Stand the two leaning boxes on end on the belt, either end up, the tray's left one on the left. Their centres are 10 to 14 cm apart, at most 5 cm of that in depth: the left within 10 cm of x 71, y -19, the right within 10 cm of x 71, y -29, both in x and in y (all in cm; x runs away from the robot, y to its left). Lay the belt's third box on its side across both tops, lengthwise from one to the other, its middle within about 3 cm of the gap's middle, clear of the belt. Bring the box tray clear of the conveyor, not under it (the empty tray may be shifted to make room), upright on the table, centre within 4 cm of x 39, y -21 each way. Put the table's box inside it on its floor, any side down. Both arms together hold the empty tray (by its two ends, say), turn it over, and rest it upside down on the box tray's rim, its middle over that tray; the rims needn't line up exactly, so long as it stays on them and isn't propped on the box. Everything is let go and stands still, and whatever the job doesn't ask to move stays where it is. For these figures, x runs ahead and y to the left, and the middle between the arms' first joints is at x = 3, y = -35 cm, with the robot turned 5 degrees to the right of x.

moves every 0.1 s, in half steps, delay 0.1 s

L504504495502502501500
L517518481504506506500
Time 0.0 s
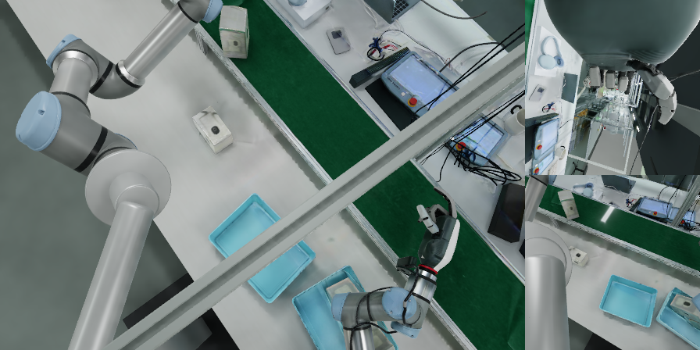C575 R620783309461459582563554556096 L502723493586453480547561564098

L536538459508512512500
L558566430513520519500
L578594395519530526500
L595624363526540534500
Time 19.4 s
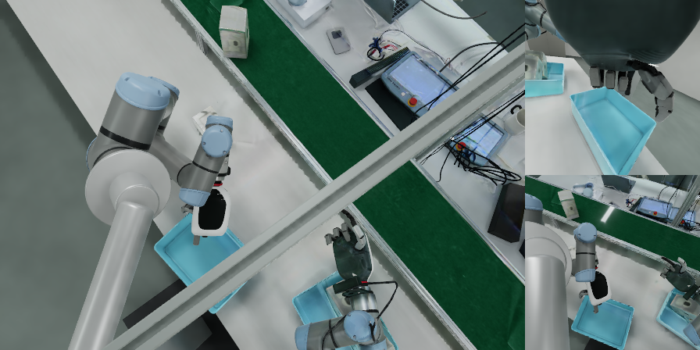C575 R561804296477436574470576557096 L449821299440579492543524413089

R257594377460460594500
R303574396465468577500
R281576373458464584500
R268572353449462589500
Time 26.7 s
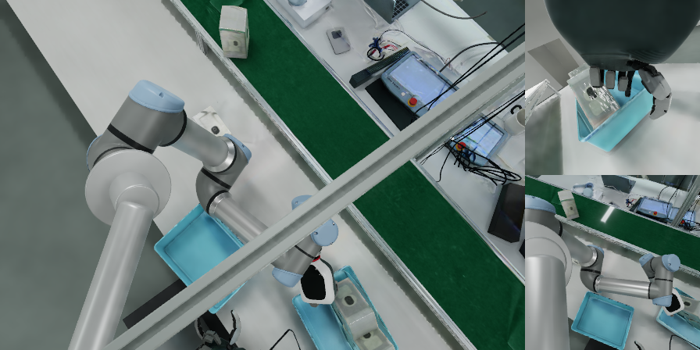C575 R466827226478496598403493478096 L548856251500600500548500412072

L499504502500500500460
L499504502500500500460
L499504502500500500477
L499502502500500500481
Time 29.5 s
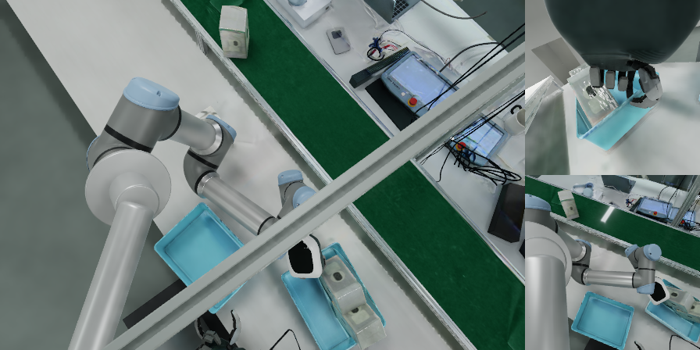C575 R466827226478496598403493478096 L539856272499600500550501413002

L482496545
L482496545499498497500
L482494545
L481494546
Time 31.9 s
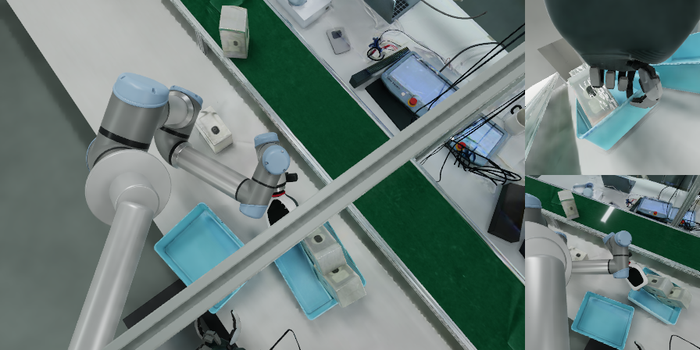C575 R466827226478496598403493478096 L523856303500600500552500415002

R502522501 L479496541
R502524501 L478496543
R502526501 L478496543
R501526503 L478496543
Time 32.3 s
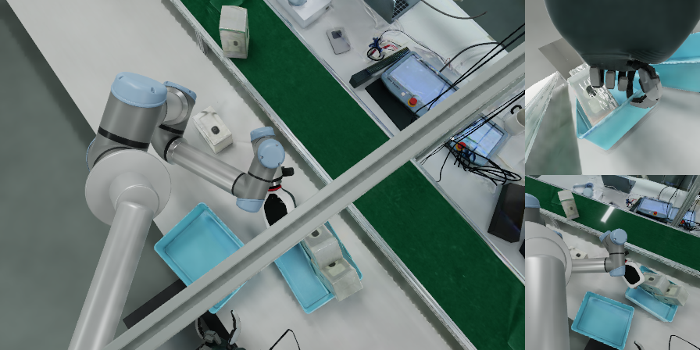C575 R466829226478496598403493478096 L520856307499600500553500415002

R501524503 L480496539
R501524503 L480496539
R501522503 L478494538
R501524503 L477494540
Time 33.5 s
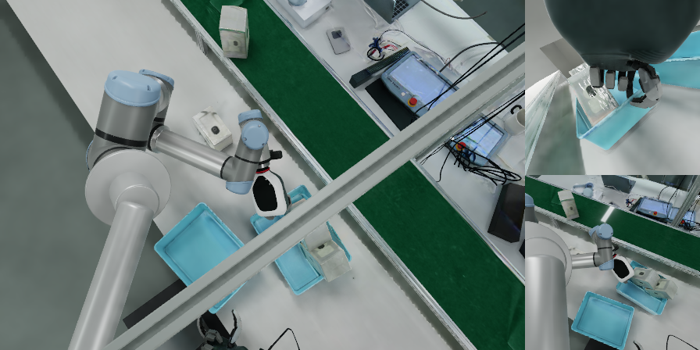C575 R466838226478497598403493478096 L511856322500600500554500416002

R501524503 L477496540
R501524503 L477494540
R501524503 L477494542
R501524503 L475494541
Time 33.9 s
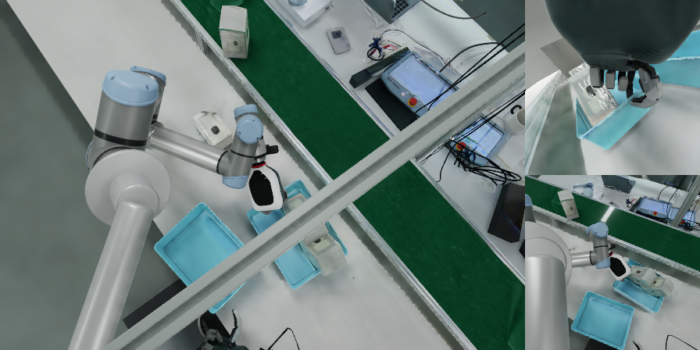C575 R466841226478497598403493478096 L508856327500600500554501416002

R501522503 L478496538
R501516503 L480496535
R501512503 L481496533
R501506503 L482496531
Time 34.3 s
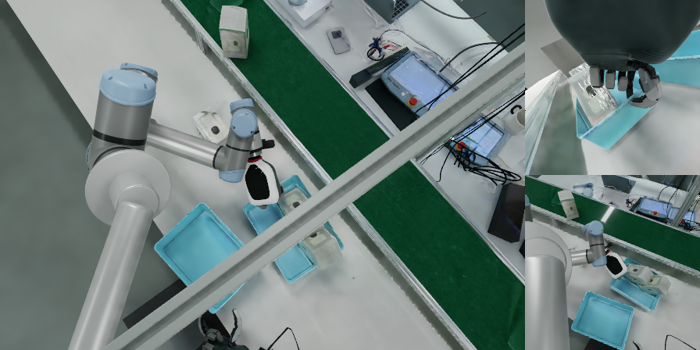C575 R466844226478497598403493478096 L505856332500600500554501416002

L482496529
L486496527
L487496525498498499500
L488496521
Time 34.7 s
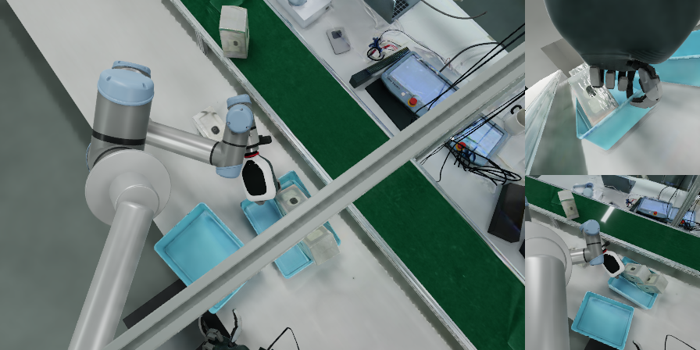C575 R466844226478496598403493478096 L503856335500600500554500416002

L489496519
L490496517
L493496516
L493496515
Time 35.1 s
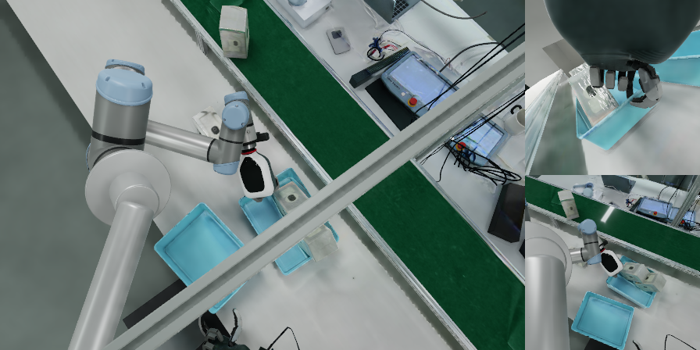C575 R466844226478496598403493478096 L501856338500600500555500416002

L494496513
L495498511
L496498509
L496498509
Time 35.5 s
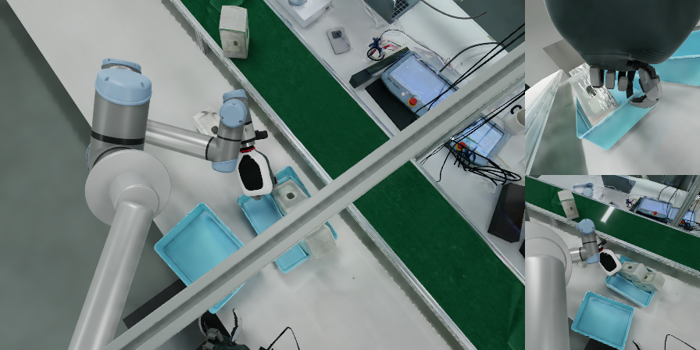C575 R466844226478496598403493478096 L500856339500600500555500416002

L499496508
L499496508
L499496508
L499496508
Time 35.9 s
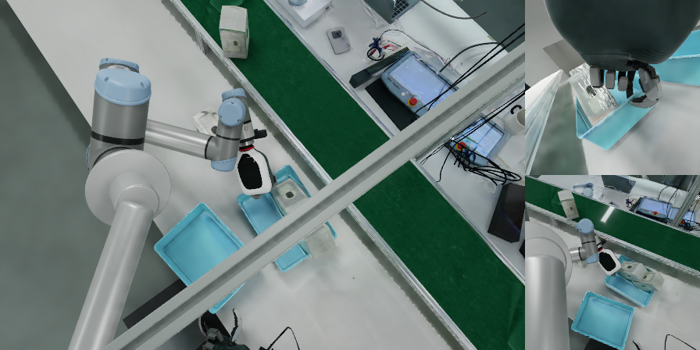C575 R466844226478496598403493478096 L500856340500600500555500416002

L497498507
L497498507
L497498507
L499498506
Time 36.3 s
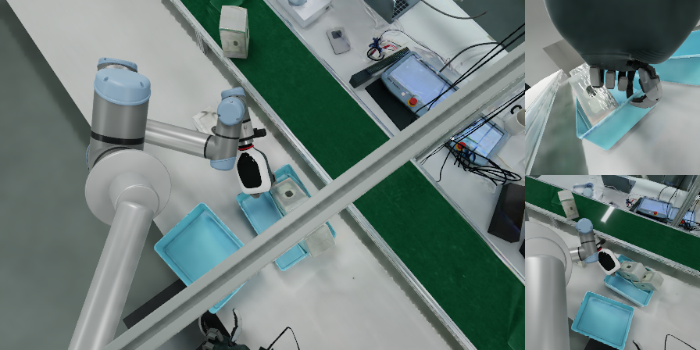C575 R466844226478496598403493478096 L499856341500600500555500416002

L500498504
L501500503
L502502501
hold
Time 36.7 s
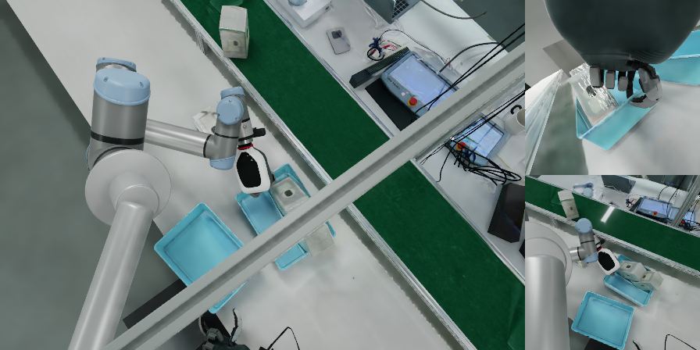C575 R466844226478496598403493478096 L499856342500600500555500416002

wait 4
L503500499500500500540
L503500499500500500540
L501500498500500500534
L500500500500500500512
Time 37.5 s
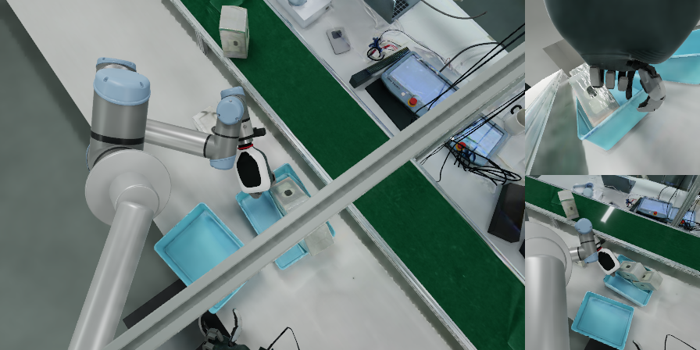C575 R466844226478496598403493478096 L499856342500600500555500416032

L500500500500500500508
L500500500500500500505
hold
hold
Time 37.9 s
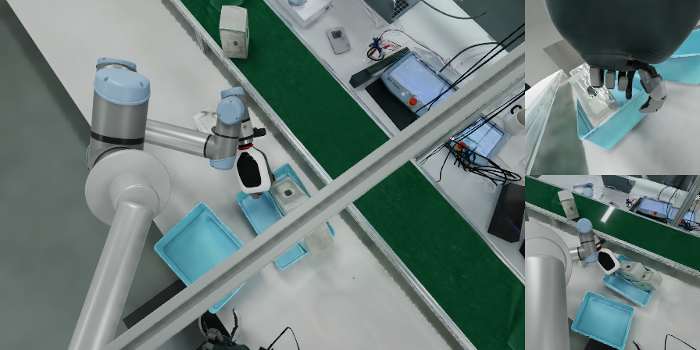C575 R466844226478496598403493478096 L499856342500600500555500416038

L500474500
L500450500
L500416500500500500540
L499390502500500500540
L526370490506498492540
L554356478511494485522
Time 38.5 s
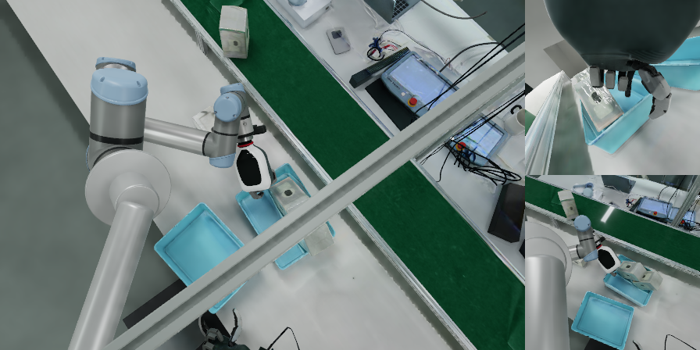C575 R466844226478496598403493478096 L499848342500600500555500416074

L579348466517490477514
L569380470515492481506
L577378467517490477500
L582376465518490475500
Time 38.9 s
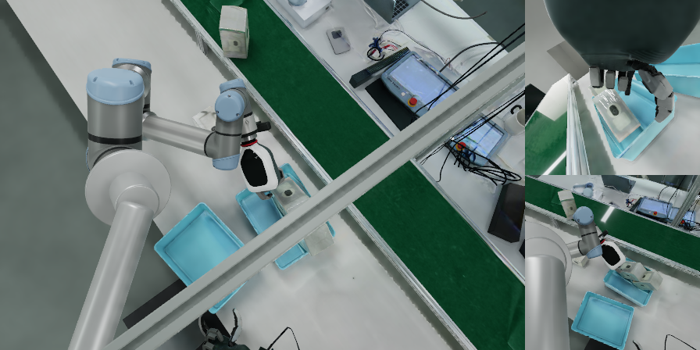C575 R466844226478496598403493478096 L507832338507600505557500418088

L594364461519488473500
L603352457522488470500
L581382466517490477500
L582378465517490477500
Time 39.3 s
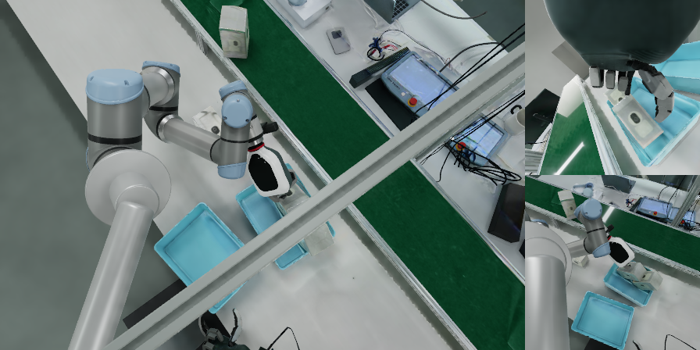C575 R466844226478496598403493478096 L518817333517598513561500421088

L584376464518490475500
L594364457519490473500
L575390466516492479500
L553422476511494485500
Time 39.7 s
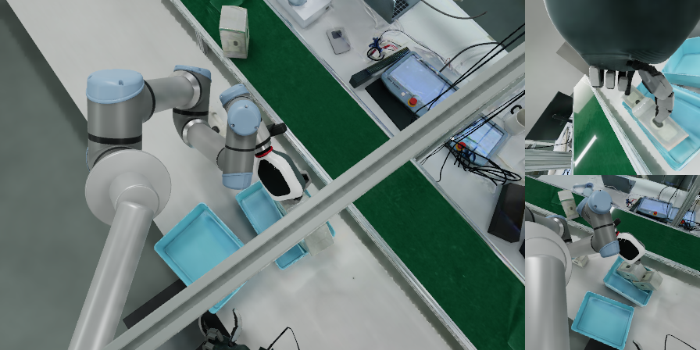C575 R466844226478496598403493478096 L528802329526594521564499423088

L530454487506496492500
L514478493504498495500
L506490496
L503496499
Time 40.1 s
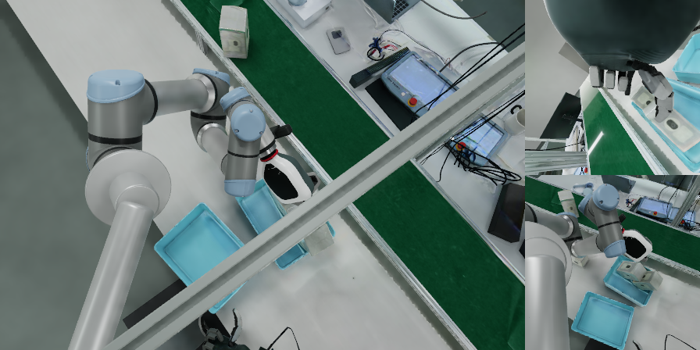C575 R466844226478496598403493478096 L533794327530592525566499425088

hold
hold
hold
hold
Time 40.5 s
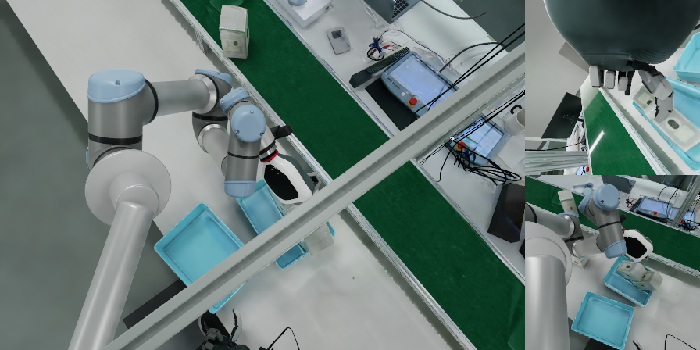C575 R466844226478496598403493478096 L533794327530592525566499425088

L509508495
L531526481502498505500
L563556458507494510500
L591590429515492516500
L609622395526494520500
L607648364538498528500
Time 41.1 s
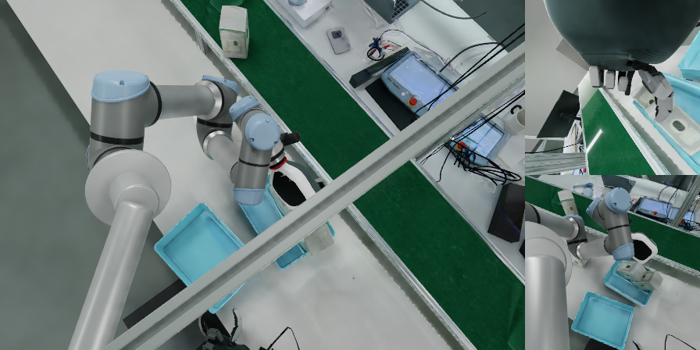C575 R466844226478496598403493478096 L540800322527592528567503426088

L587658335551506532500
L558654313563516535500
L524634302571526537500
L494604304574536536500
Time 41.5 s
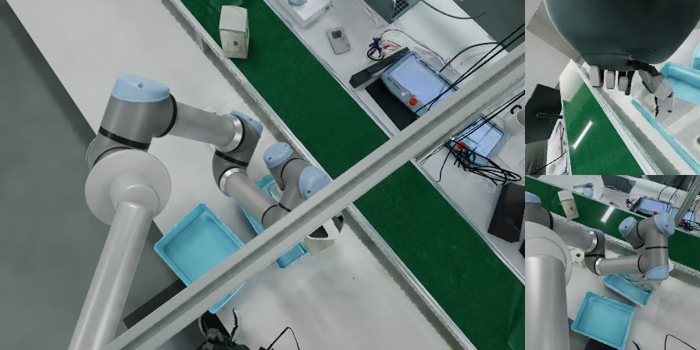C575 R466844226478496598403493478096 L552818304516588545565525428088

L475568317570542534500
L465538344562544528500
L468516380547536521500
L476504421531526514500
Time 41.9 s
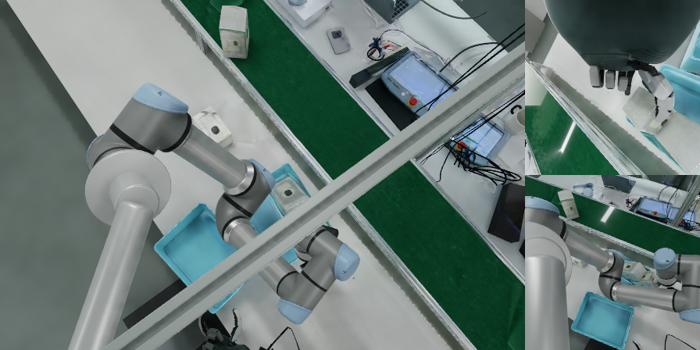C575 R466844226478496598403493478096 L550829283513574566549554431088

L486498454518516508500
L493498477509508504500
L496498489504504502500
L500498496
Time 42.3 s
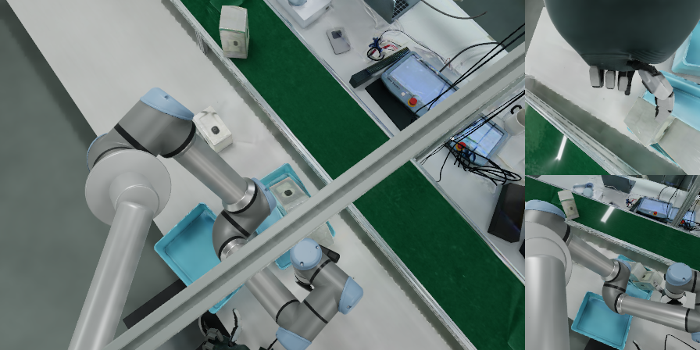C575 R466844226478496598403493478096 L548829275516567572540563433088

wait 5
L500504511495498498500
L499506522490496493500
L501514531490496493500
L503524537492498494500
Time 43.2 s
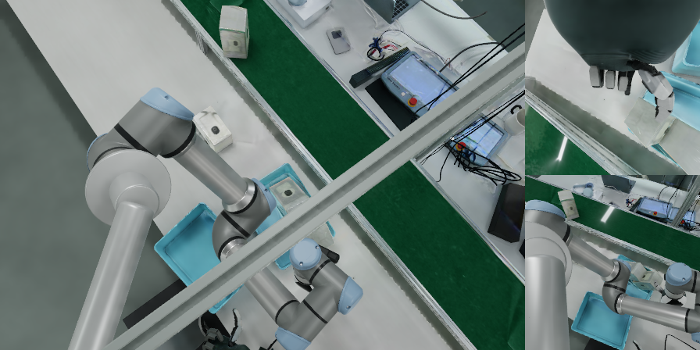C575 R466844226478496598403493478096 L548829275516568571540561432089

L504530539495498498500
L507534538
L507530534
L507532534
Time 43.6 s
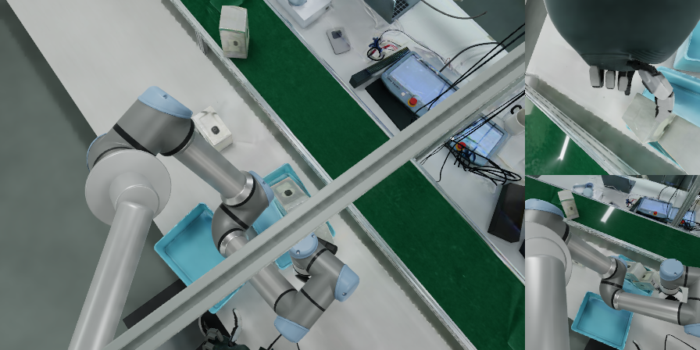C575 R466844226478496598403493478096 L549832280517570570542559431089

L507532534
L507534534
L508534536
L508530532
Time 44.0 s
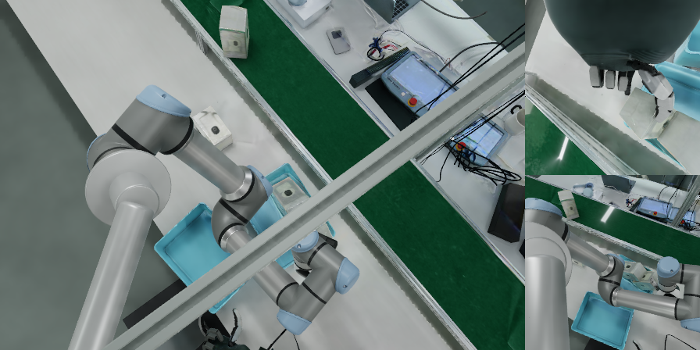C575 R466844226478496598403493478096 L549836283517570569542559431089

L505524524
L503516517
L501510512
L500506509
